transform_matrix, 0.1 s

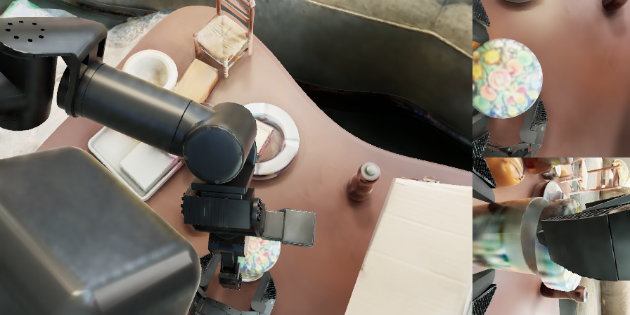R 261 -44 54, 94 8 -33, 9 -100 0, 81. L 261 -33 137, 4 -11 -99, -93 -36 0, 82. Camera 86 -119 1135, 30 16 -94, 48 -88 0
right matrix: 0.333 0.089 0.939 0.261 0.030 -0.996 0.084 -0.044 0.942 0.000 -0.335 0.054; gripper: 0.081
left matrix: 0.358 -0.933 0.042 0.261 -0.926 -0.360 -0.113 -0.033 0.120 0.001 -0.993 0.137; gripper: 0.082

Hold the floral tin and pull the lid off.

right matrix: 0.341 0.088 0.936 0.259 0.034 -0.996 0.081 -0.046 0.939 0.005 -0.343 0.053; gripper: 0.065
left matrix: 0.356 -0.934 0.038 0.259 -0.928 -0.358 -0.107 -0.030 0.113 0.003 -0.994 0.144; gripper: 0.065
